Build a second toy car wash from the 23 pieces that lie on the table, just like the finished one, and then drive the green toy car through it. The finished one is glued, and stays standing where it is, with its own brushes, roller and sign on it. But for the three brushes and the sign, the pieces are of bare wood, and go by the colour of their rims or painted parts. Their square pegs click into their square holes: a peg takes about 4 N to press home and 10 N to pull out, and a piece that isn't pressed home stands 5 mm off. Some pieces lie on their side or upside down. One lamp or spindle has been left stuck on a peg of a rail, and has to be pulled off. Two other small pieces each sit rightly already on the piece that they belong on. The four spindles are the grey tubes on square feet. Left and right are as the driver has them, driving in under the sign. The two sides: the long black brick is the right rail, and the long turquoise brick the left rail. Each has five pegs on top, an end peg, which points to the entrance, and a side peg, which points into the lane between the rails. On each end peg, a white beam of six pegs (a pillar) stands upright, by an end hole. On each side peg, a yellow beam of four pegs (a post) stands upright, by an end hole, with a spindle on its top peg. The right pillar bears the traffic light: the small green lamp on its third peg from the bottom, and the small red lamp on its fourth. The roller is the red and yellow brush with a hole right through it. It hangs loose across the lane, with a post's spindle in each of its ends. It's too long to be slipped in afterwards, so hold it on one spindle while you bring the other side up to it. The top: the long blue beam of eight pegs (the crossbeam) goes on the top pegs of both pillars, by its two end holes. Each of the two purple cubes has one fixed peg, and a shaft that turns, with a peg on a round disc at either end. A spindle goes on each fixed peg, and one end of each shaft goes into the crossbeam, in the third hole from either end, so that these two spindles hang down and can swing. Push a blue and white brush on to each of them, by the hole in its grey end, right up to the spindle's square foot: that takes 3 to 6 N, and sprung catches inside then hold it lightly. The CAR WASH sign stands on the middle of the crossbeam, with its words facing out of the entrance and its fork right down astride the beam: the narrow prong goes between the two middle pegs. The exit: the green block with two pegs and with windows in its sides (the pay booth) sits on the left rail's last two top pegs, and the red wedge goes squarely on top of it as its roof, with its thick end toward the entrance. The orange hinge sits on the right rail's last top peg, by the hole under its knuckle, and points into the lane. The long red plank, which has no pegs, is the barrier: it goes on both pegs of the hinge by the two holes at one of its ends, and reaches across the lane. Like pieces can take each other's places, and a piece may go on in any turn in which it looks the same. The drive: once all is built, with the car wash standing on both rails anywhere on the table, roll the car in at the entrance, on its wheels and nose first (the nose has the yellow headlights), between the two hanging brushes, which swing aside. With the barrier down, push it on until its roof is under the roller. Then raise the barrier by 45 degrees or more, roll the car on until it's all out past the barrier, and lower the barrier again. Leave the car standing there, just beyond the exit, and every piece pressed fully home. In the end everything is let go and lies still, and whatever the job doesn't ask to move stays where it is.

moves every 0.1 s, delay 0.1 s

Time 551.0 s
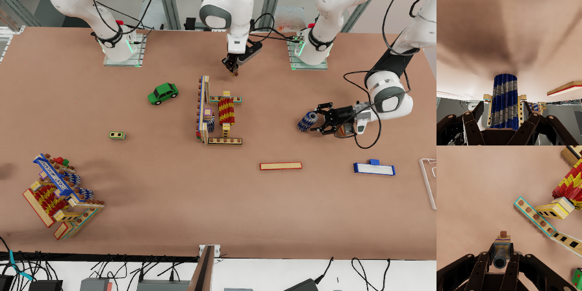C571 R517701416502600500425501434032e409581437 L606720356414551503497500400080e644582412

R488454491508500482490 L520450496490506504500
R485460486508500480490 L506444495487508505500
R481467482507501480490e454474507 L495445494485509504500
R480473483505501482490 L486449496484509504500
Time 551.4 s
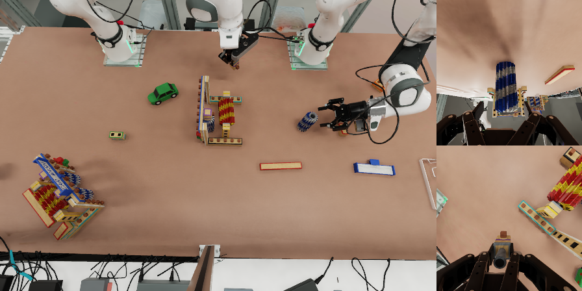C571 R515688413519598509425520437032e400575439 L610705355412548504491492401080e643577418

R486482488503500486490 L486466499488507503500
R487484487503500487490 L482469501488507503500
R488482487504500485490 L480468501487507503500
R487479483505500483490 L477463499486508504500
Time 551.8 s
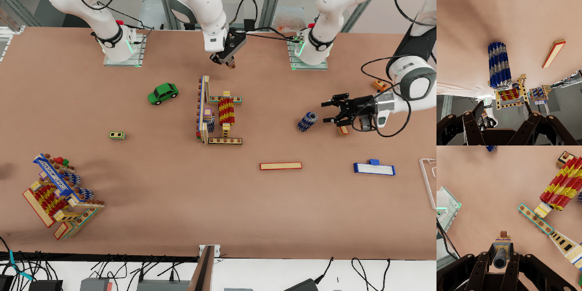C571 R511683411532594515427534440032e391570442 L605694355412546505484481403080e640572425

R489482483502500487490 L482470497488506504500
R487482481501501487490 L478469497488505504473
R488480482502501486490 L473469496487505505473
R487478481504501484490 L467466496485506506474
